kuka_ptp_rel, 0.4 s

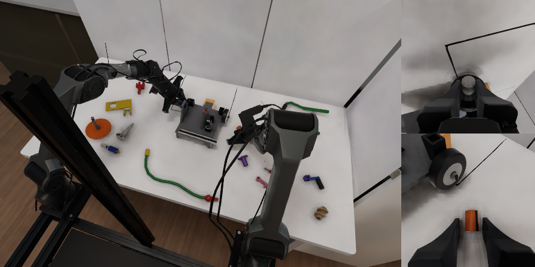R joints 7 121 -49 -39 -28 8, 426 -187 14, 60 37 -71, 61 -78 11, 34. L joints -17 134 -98 -34 42 -76, 478 72 38, 21 -48 -85, 96 -7 28, 20. Camera -159 -195 799, 55 16 -82, 29 -96 0

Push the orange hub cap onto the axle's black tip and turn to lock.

R: PTP_REL {A1 -0.20, A2 -0.12, A3 -0.13, A4 -0.75, A5 0.35, A6 1.04}
R: GRIP(0.0)
L: GRIP(0.0)
